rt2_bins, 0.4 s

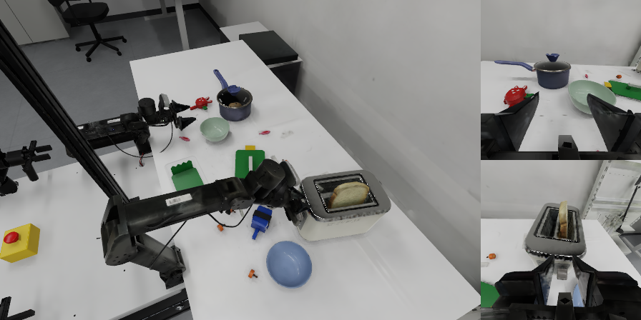R 419 -329 198, 83 -20 -51, -15 -98 14, 30. L 242 296 96, 99 0 -13, 1 -100 4, 88. Camera 123 -568 798, 24 58 -78, 92 -39 0

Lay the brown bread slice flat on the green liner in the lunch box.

0 184 127 163 123 171 118 166 128 128 128 128 128 128 0
